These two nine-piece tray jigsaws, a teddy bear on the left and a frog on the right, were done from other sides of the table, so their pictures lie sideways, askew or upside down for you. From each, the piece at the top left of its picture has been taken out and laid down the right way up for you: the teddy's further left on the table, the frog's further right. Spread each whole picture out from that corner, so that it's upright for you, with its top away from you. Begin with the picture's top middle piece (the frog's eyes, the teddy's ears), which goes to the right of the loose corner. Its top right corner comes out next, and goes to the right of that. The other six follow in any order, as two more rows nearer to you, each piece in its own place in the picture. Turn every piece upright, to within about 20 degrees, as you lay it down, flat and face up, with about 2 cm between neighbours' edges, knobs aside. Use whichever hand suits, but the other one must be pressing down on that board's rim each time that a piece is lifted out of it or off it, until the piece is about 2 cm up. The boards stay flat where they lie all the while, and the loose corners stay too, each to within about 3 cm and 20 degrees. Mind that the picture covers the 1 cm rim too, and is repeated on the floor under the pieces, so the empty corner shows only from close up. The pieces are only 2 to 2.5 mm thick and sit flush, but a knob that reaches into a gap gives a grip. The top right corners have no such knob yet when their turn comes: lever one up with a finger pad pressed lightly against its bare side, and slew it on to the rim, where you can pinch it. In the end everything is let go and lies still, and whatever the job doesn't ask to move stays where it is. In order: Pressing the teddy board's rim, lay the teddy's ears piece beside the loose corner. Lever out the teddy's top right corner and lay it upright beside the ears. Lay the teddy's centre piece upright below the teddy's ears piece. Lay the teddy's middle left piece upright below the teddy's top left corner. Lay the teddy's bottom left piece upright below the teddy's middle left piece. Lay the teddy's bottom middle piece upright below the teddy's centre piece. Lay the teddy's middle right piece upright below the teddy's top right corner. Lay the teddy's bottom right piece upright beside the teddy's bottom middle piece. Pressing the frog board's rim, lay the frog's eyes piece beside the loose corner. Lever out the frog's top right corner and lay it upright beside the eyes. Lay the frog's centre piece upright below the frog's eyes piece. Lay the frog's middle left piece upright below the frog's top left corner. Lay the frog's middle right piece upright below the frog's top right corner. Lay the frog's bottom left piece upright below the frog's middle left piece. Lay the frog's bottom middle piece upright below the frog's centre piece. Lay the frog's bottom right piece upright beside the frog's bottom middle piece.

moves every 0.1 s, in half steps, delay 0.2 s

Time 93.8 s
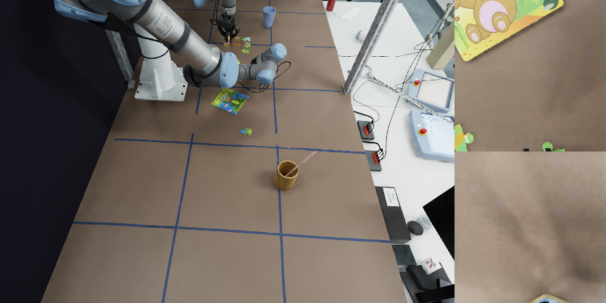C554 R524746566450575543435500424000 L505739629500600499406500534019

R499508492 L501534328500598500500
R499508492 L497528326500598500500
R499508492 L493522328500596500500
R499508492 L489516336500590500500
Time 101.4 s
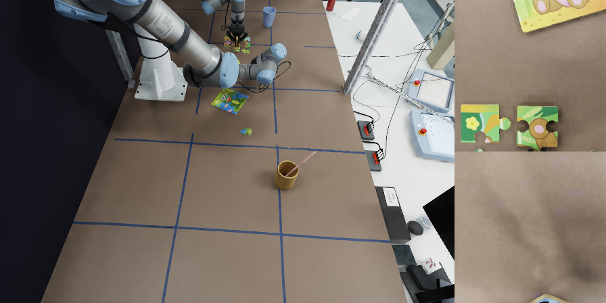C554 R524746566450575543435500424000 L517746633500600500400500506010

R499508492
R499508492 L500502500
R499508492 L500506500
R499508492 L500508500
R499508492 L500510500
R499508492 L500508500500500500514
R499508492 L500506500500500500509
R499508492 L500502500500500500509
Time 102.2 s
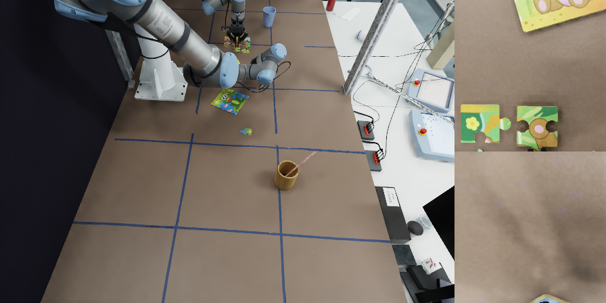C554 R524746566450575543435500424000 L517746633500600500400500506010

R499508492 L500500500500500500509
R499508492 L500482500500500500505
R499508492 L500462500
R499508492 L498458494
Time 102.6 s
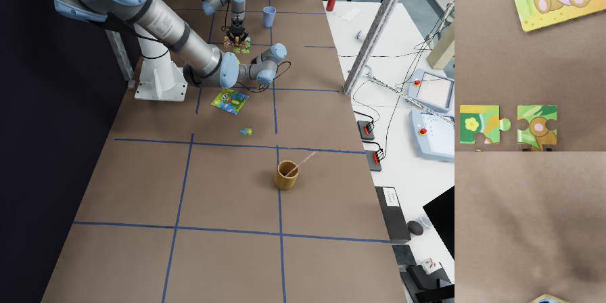C554 R524746566450575543435500424000 L517747633500600500400500506020

R499508492 L495456490
R499508492 L495468492500544500500
R499508492 L496478494500588500500
R499508492 L498488498500630500500
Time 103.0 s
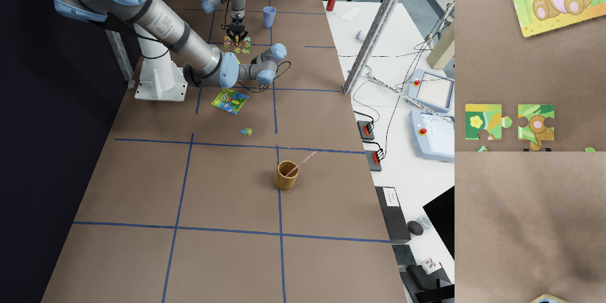C554 R524746566450575543435500424000 L517743632500600500400500507019

R499508492 L500492500500656500500
R499508492 L500496500500670500500
R499508492 L500496500500678500500
R499508492 L500496500500682500500
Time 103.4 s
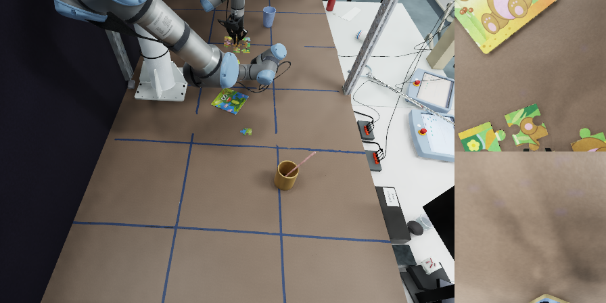C554 R524746566450575543435500424000 L517741631499600500414500550019

R499508492 L502496500500686500500
R499508492 L502496500500688500500
R499508492 L502498500500692500500
R499508492 L502498500498652500500
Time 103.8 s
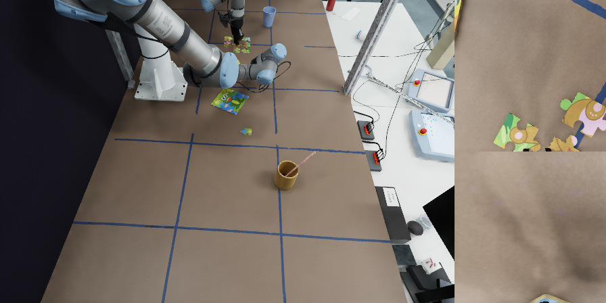C554 R524746566450575543435500424000 L517741631499600500467499594019

R499508492 L502498500498612500500
R499508492 L502498500498572500500
R499508492 L500498502500538500500
R499508492 L500498502500518500500
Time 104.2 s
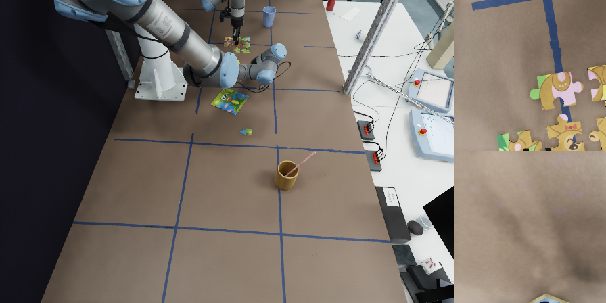C554 R524746566450575543435500424000 L517741631500600500528500596019

R499508492 L500498502500508500500
R499508492
R499508492
R499508492
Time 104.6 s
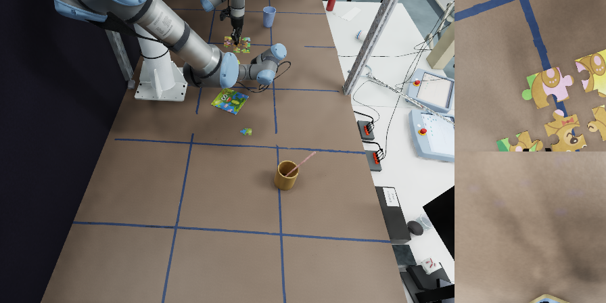C554 R524746566450575543435500424000 L517741631500600500540500592019

R499508492
R499508492
R499508492
R499508492
R499508492
R499508492 L497504492500504500500
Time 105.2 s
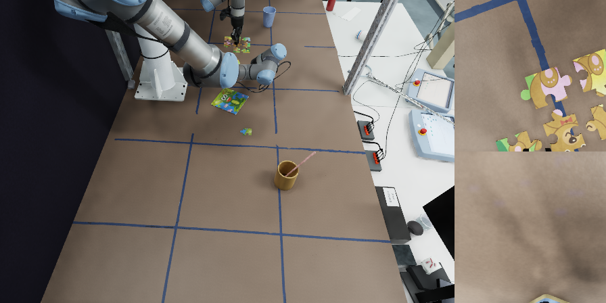C554 R524746566450575543435500424000 L517741631500600500540500592019

R499508492 L494508468500516500500
R499508492 L484514433502534500500
R499508492 L471522392502554500500
R499508492 L456528355502574500500
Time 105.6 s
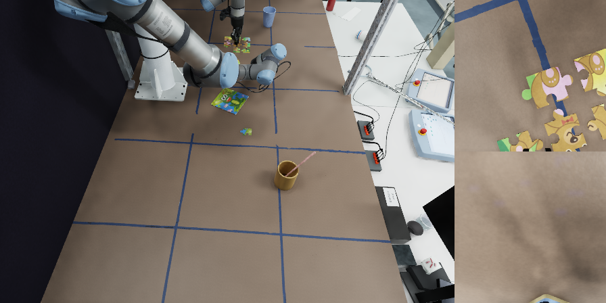C554 R524746566450575543435500424000 L517741630500600500542500591019

R499508492 L442530323502590500500
R499508492 L427528302500600500500
R499508492 L416522293500606500500
R499508492 L408516296500604500500
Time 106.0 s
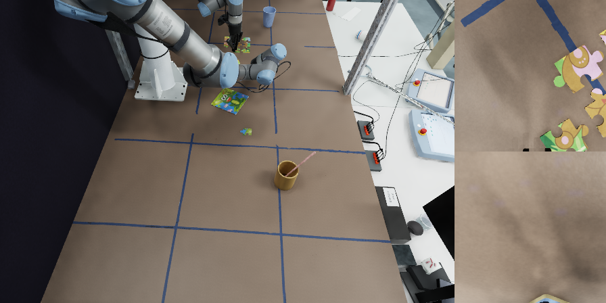C554 R524746566450575543435500424000 L512743614500600501565500576019

R499508492 L407510310500596500500
R499508492 L415504337500582500500
R499508492 L432502376500562500500
R499508492 L455500419500542500500
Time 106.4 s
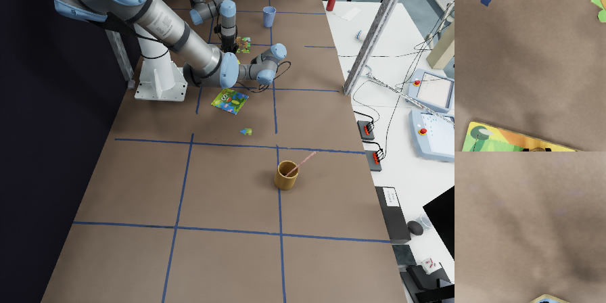C554 R524746566450575543435500424000 L502745590500600501590500543019

R499508492 L473500454500524500500
R499508492 L484502475500514500500
R499508492 L491502489500506500500
R499508492 L496502494
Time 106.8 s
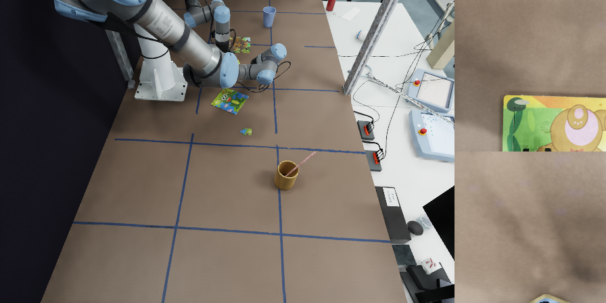C554 R524746566450575543435500424000 L496745579500600501597500524019

R499508492 L498502496
R499508492
R499508492
R499508492
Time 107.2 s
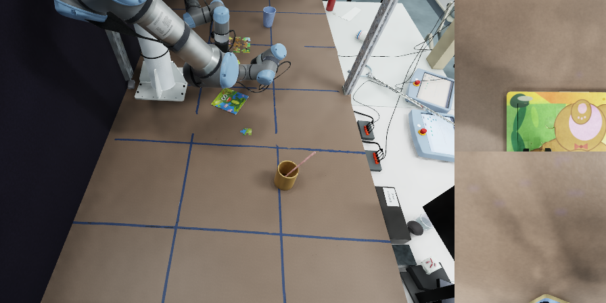C554 R524746566450575543435500424000 L495745578500600500598500522019

R499508492
R499508492
R499508492 L500506502
R499508492 L500510504
R499508492 L500512504
R499508492 L500512504
R499508492 L500510504
R499508492 L500506502
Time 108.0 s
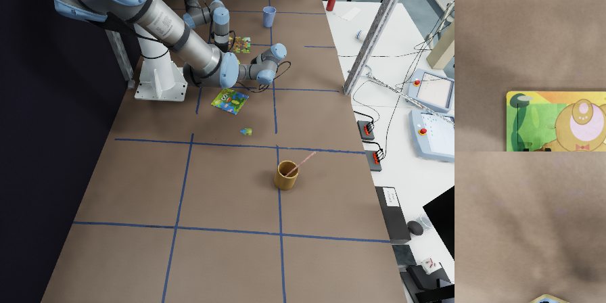C554 R524746566450575543435500424000 L495746578500600501598500522019

R499508492 L500504502
R499508492
R499508492 L500502500500500500481
R499508492 L500500498500500500481
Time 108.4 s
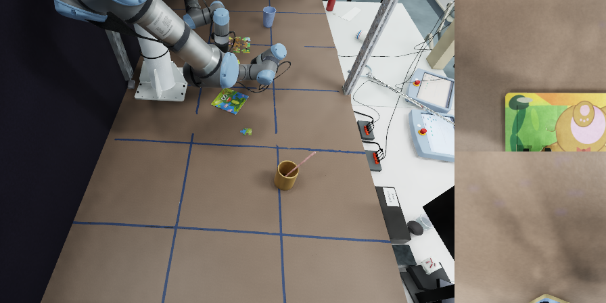C554 R524746566450575543435500424000 L495747578500600501598500522019

R499508492 L500500498500500500481
R499508492
R499508492 L500496500500500500490
R499508492 L500496500500500500490
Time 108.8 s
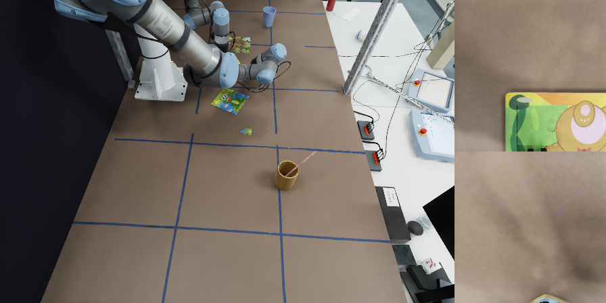C554 R524746566450575543435500424000 L495747578500600500598500522010

R499508492 L500492500500500500490
R499508492 L500486500
R499508492 L500460500
R499508492 L500436500
R499508492 L500440500
R499508492 L502454500
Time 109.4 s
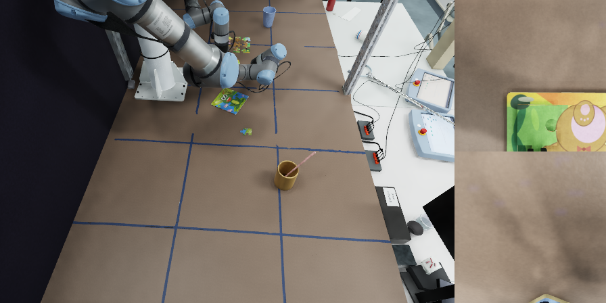C554 R524746566450575543435500424000 L495746578500600501598500522010

R499508492 L502470500
R499508492 L502484500
R499508492 L502490500
R499508492 L502494500
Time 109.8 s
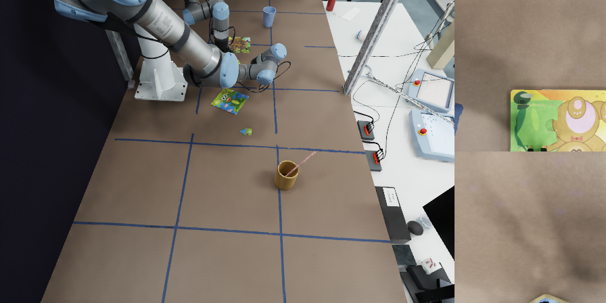C554 R524746566450575543435500424000 L495740578500600501598500522010

R499508492 L500496500
R499508492 L500496500
R499508492 L500498498
R499508492
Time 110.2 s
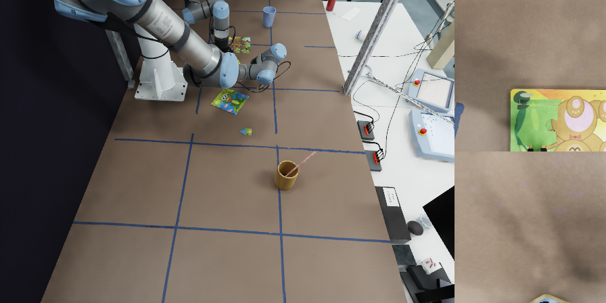C554 R524746566450575543435500424000 L495739578500600500598500522010

R499508492 L502502502500498500490
R499508492 L505504512500490500490
R499508492 L512508525500478500490
R499508492 L519514543500464500490
R499508492 L526518562500450500490
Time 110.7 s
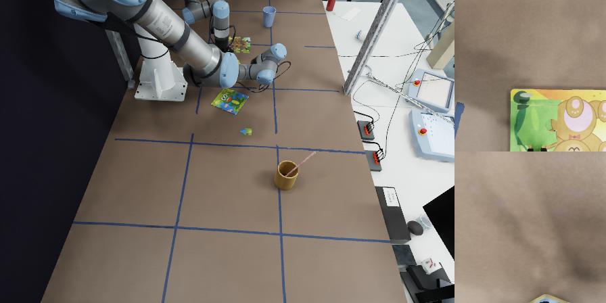C554 R524746566450575543435500424000 L495739578500600500597500523010

R499508492 L531522578500436500490
R499508492 L536524594500424500490
R499508492 L539524608500414500490
R499508492 L542522618500408500490
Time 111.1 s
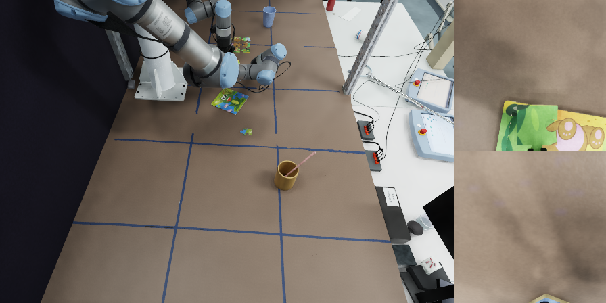C554 R524746566450575543435500424000 L498741585500600501591500541010

R499508492 L540520624500402500490
R499508492 L538518628500400500490
R499508492 L536516626500402500490
R499508492 L532514624500404500490
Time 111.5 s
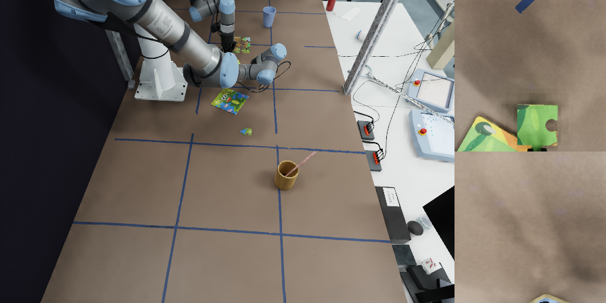C554 R524746566450575543435500424000 L503744598500600501570500571010

R499508492 L530510616500410500490
R499508492 L525508607500418500490
R499508492 L520504593500428500490
R499508492 L515504577500442500490
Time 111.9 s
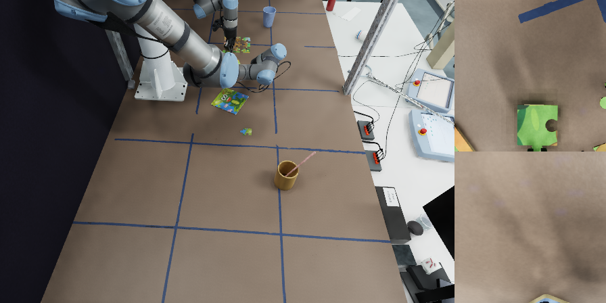C554 R524746566450575543435500424000 L507745613499600501537500593010

R499508492 L510502557500458500490
R499508492 L506502538500472500490
R499508492 L503500522500484498490
R499508492 L501500510500492498490
